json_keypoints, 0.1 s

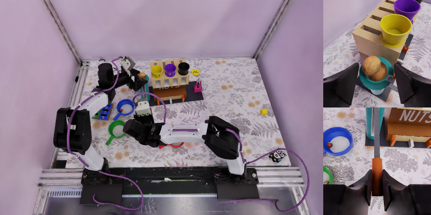R 262 103 139, 93 8 -35, 12 -99 10, 18. L 438 130 217, 57 -80 -17, -81 -58 0, 64. Camera -180 15 967, 50 2 -86, 0 -100 -2
{"right": {"points": [150.6, 93.1, 181.3, 260.1, 121.3, 137.0, 264.8, 84.2, 140.9]}, "left": {"points": [369.1, 225.8, 237.6, 403.9, 105.2, 217.3, 472.2, 154.0, 217.6]}}

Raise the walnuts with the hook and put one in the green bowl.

{"right": {"points": [150.1, 92.9, 178.2, 260.7, 111.8, 134.4, 263.1, 92.1, 136.7]}, "left": {"points": [374.7, 224.4, 238.6, 409.7, 103.9, 218.3, 477.6, 152.7, 218.6]}}
